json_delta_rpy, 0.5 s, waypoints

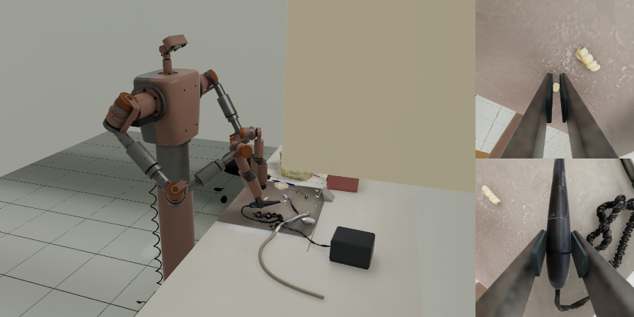R 469 -89 46, 31 23 -92, 60 -80 0, 28. L 417 63 29, 1 1 -100, 57 -82 0, 7. Camera 941 -1680 859, -32 88 -34, 94 34 0

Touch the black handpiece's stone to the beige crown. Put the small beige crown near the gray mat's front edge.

{"right": {"position": {"x": -2.3, "y": 5.3, "z": -24.1}, "rotation": {"roll": -2.0, "pitch": 2.4, "yaw": -0.1}, "grip": 0.00}, "left": {"position": {"x": -0.2, "y": -0.4, "z": -9.8}, "rotation": {"roll": 0.1, "pitch": 0.2, "yaw": -0.2}, "grip": 0.00}}
